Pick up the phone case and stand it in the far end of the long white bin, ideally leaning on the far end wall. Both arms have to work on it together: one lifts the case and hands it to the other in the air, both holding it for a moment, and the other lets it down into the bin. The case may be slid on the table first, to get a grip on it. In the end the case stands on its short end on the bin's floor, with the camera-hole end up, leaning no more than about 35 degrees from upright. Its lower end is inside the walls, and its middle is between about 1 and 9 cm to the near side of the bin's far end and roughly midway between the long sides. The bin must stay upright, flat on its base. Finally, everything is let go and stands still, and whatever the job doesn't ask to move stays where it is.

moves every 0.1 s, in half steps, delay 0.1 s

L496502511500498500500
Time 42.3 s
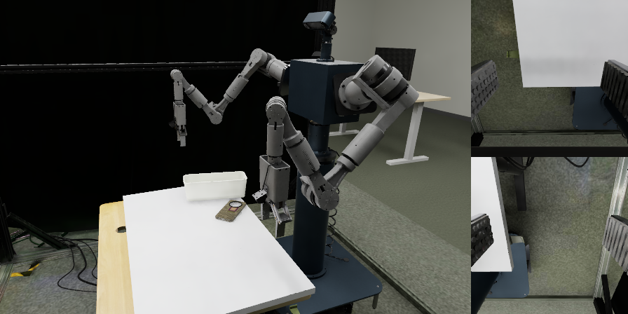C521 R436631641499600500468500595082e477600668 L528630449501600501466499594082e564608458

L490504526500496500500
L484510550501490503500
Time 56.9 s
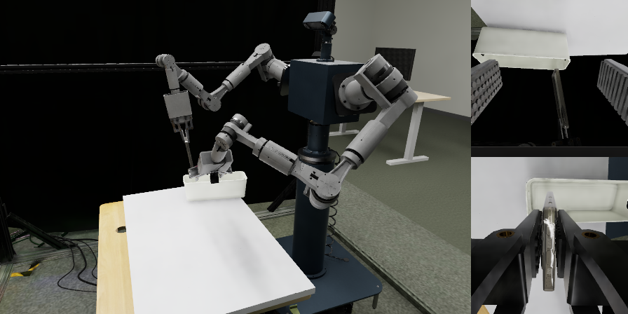C521 R450609586515599503597485517009e476575623 L477622523480564574404501472078e559592439

R495502502
R492506505
R486512510500502500500
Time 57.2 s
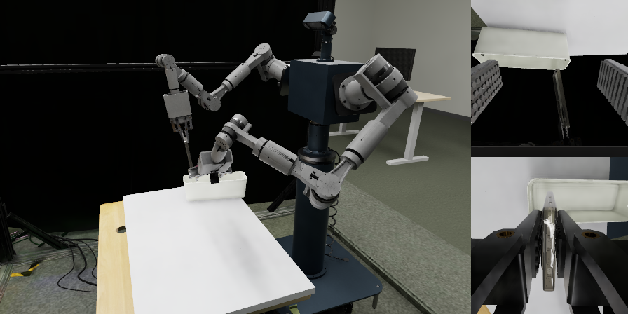C521 R449609587515599502598485516009e476575623 L477622523480564574404501472078e559592439

R480516514
R485526512
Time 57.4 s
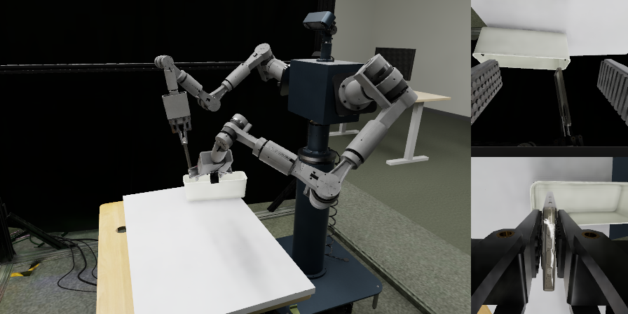C521 R447611588514599502598485516009e475576625 L477622523480564574404501472078e559592439

R489534507500502500500
R496544505
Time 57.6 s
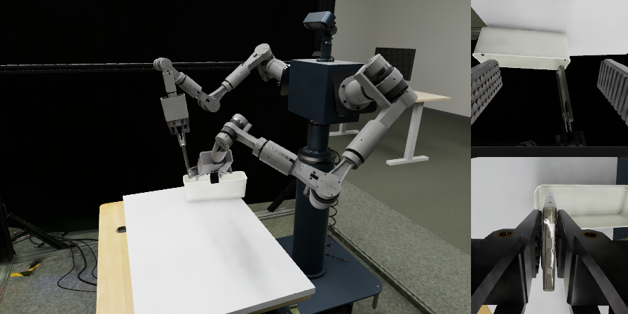C521 R446615589514599502598486515009e475578626 L477622523480564574404501472078e559592439

R501550503
R501558503
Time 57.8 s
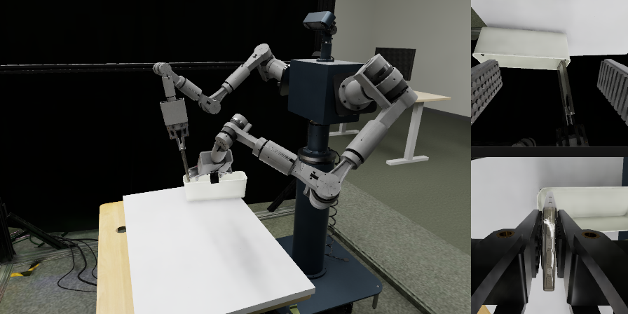C521 R445620590514599502598486514009e476580627 L477622523480564574404501472078e559592439

R502564501
R502562501
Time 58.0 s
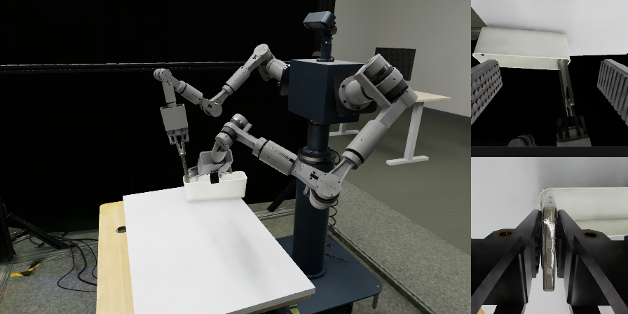C521 R445627589514599502598486514009e478584628 L477622523480564574404501472078e559592439

R504558501e508526520
R504544501e504518518
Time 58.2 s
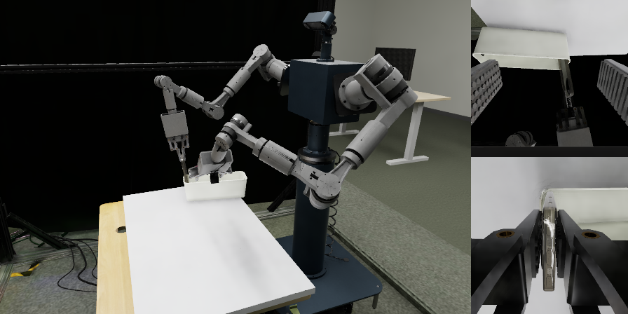C521 R446633589514599502598485515009e480587630 L477622523480564574404501472078e559592439

R501530503
R499516502
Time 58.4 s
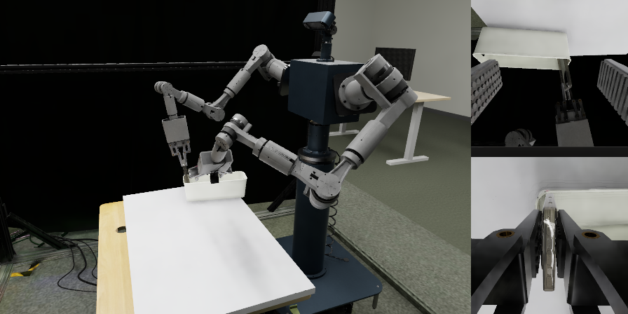C521 R446637589515599502598485515009e480588631 L477622523480564574404501472078e559592439

R502510501
R500504500
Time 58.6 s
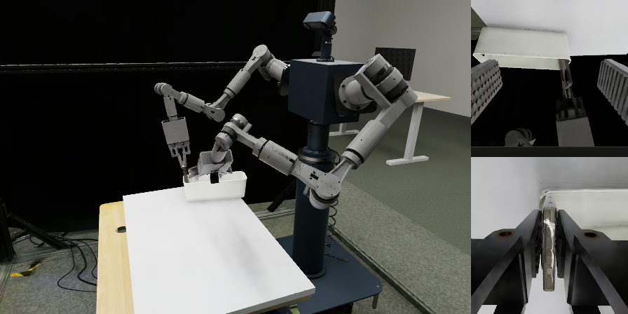C521 R446638589515599502598485515009e480589631 L477622523480564574404501472078e559592439

hold
hold
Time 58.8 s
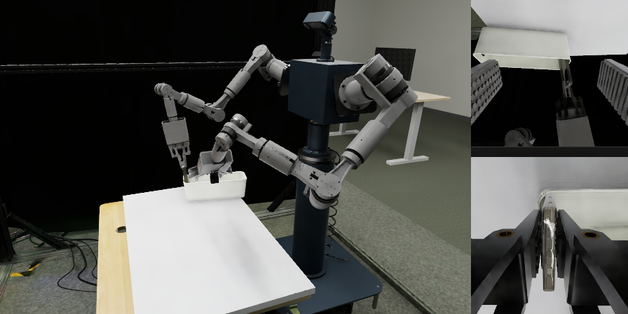C521 R445638589515599502598485515009e480589632 L477622523480564574404501472078e559592439

hold
R500502500
R500504500
R500506500
R500506500
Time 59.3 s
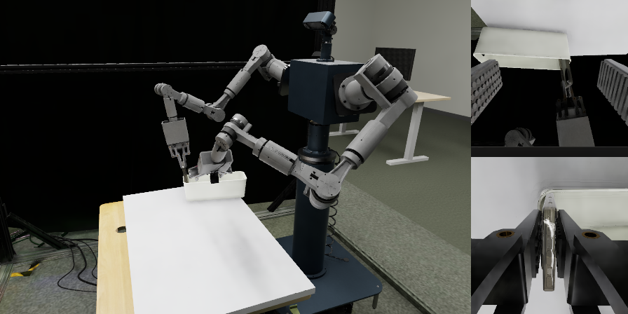C521 R445638589515599502598485515009e480589632 L477622523480564574404501472078e559592439

R502504501
R500500500
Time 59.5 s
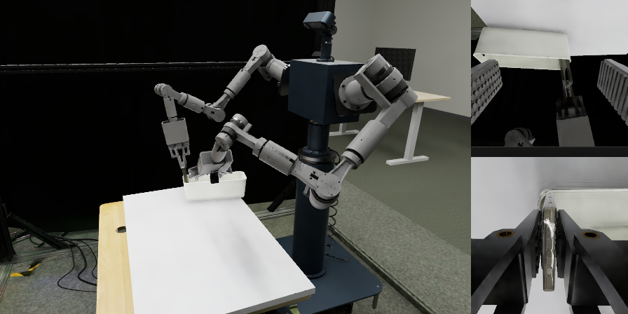C521 R445638589514599502598485515009e481589632 L477622523480564574404501472078e559592439

R500500500
R502500501
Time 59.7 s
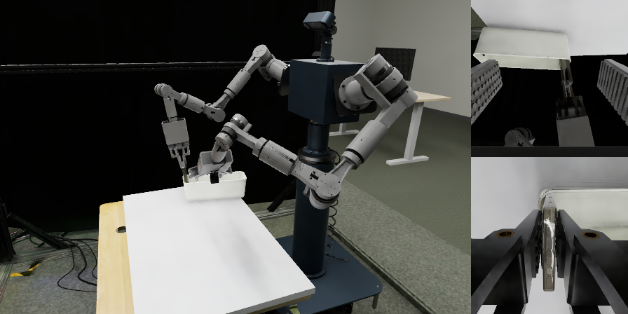C521 R445638589514599502598485515009e481589632 L477622523480564574404501472078e559592439

R500498500
hold
R500500500500500500515
R500500500500500500515
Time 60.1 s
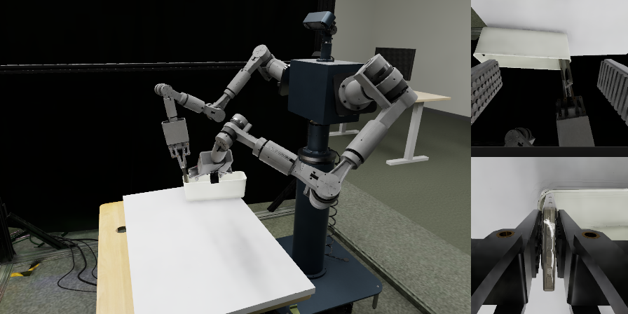C521 R445638589514599502598485515011e481589632 L477622523480564574404501472078e559592439

R500500500500500500511
hold
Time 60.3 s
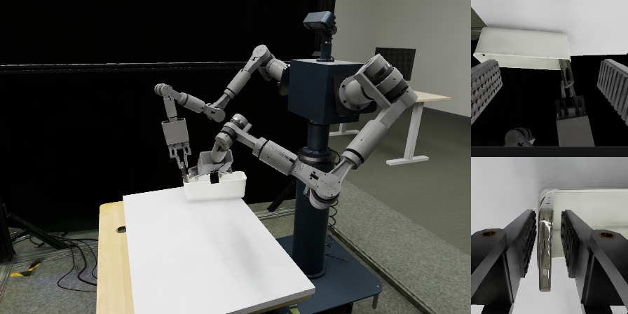C521 R445638589514599502598485515022e481589632 L477622523480564574404501472078e559592439

hold
hold
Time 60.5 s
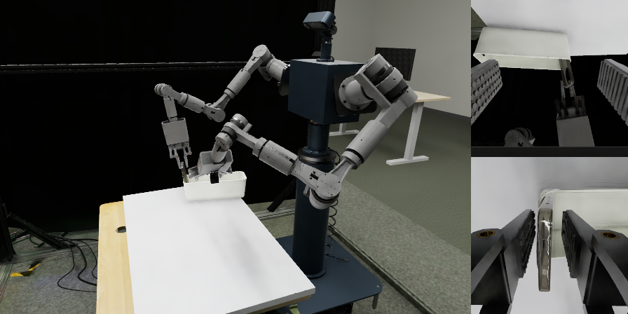C521 R445638589514599502598485515022e481589632 L477622523480564574404501472078e559592439

hold
R500500500500500500514
R497500501500500500514
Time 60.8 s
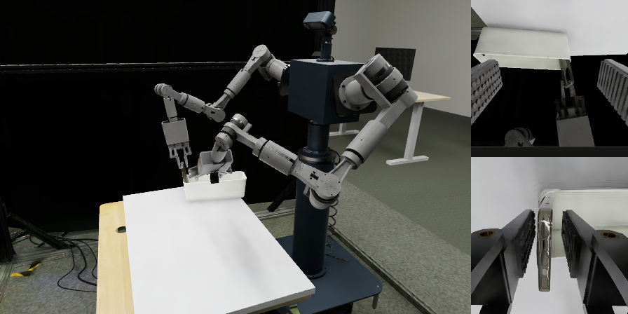C521 R445638589514599502598485515026e481589632 L477622523480564574404501472078e559592439

R496498501500500500527
R496498499500500500519
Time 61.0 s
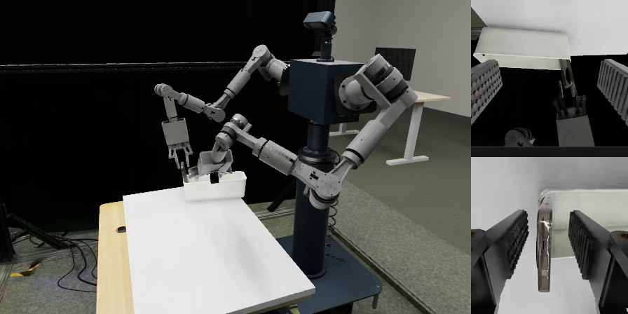C521 R445638589515599502598485515041e480589632 L477622523480564574404501472078e559592439

R496490499500500500520
R498480499500500500510
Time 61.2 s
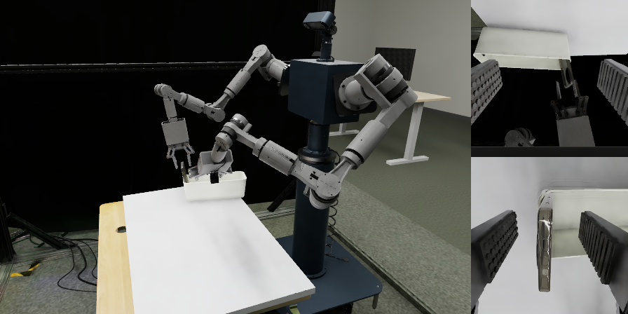C521 R445638589515599502598485515055e480588631 L477622523480564574404501472078e559592439

R502456501500500500509
R504436501500500500505e479472499
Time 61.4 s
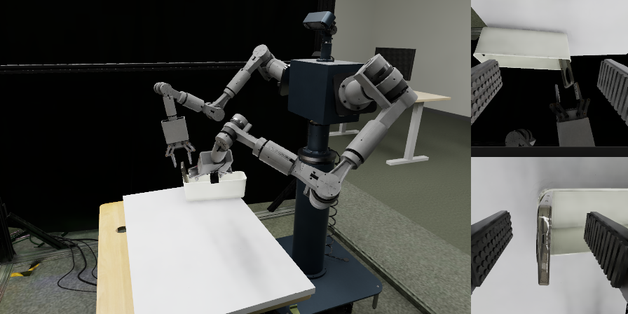C521 R446634589515599503598484515060e479586631 L477622523480564574404501472078e559592439

R515428501e482474498
R524428504
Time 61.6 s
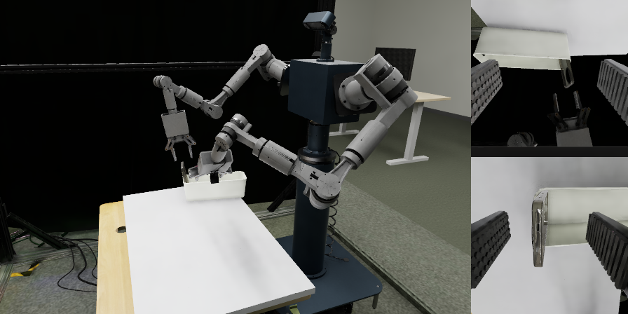C521 R447626590516599502598484515062e477584630 L477622523480564574404501472078e559592439

R521448501
R515466501
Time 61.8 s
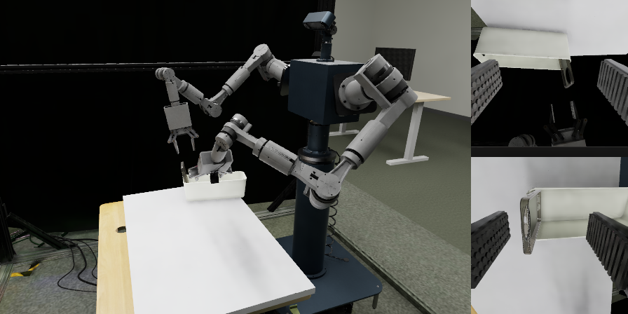C521 R450619590515599502598485515062e476582630 L477622523480564574404501472078e559592439

R508484501
hold
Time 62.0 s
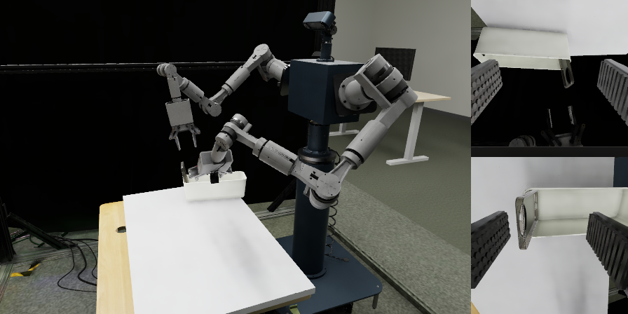C521 R451617590515599503598485515062e476582629 L477622523480564574404501472078e559592439

hold
hold
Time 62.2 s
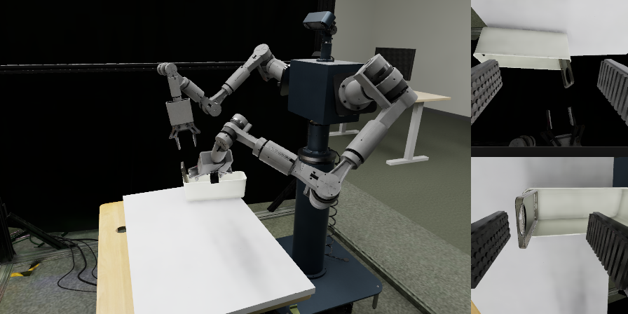C521 R451617590515599503598485515062e476582629 L477622523480564574404501472078e559592439

hold
hold
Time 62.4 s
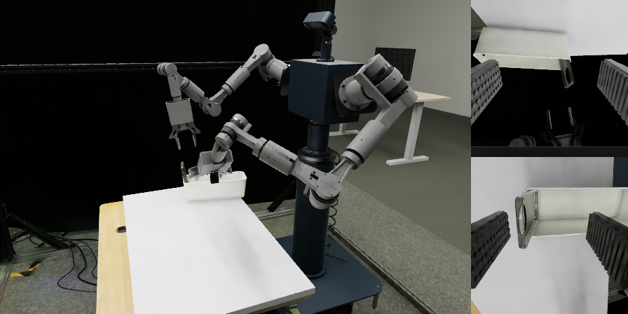C521 R451617590515599503598485515062e476582629 L477622523480564574404501472078e559592439

hold
hold
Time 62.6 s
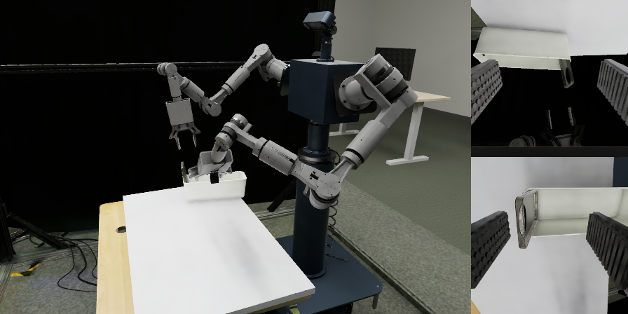C521 R451617590515599503598485515062e476582629 L477622523480564574404501472078e559592439

hold
hold
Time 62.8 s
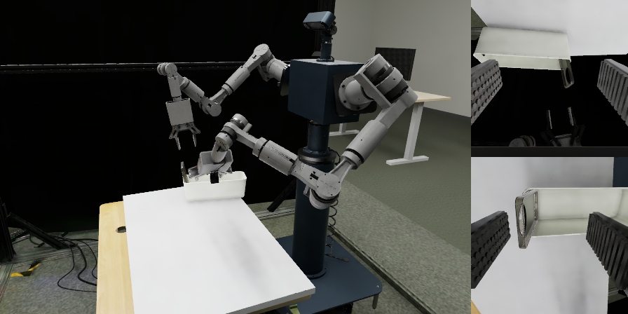C521 R451617590515599503598485515062e476582629 L477622523480564574404501472078e559592439

hold
hold
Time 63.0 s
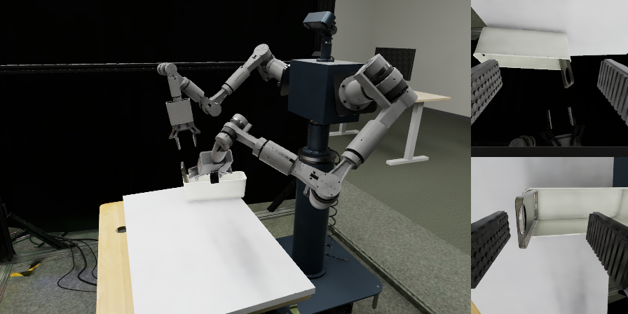C521 R451617590515599503598485515062e476582629 L477622523480564574404501472078e559592439

hold
hold
